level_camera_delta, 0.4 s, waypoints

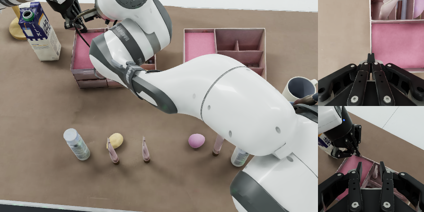R -186 621 678, -36 70 62, 87 1 49, 37. L -281 749 737, 26 97 1, 3 0 -100, 3. Camera 863, -3 86 50, 100 4 0

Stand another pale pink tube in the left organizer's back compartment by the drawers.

R515517331499520498501 L500500500500500500497
